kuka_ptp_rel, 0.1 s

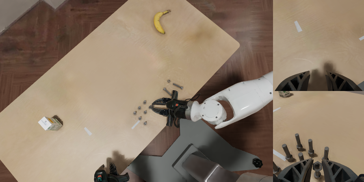R joints -34 -47 -9 -106 75 5 -36, 453 2 66, 69 47 -55, 56 -83 0, 12. L joints 6 -3 15 -115 -83 41 4, 408 303 132, 46 -22 -86, -44 -90 0, 21. Camera 409 138 892, 17 -15 -97, -69 -73 -1

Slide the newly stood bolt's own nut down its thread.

R: PTP_REL {A1 -0.01, A2 -0.24, A3 0.02, A4 0.42, A5 0.03, A6 -0.03, A7 0.22}
R: GRIP(5.2)
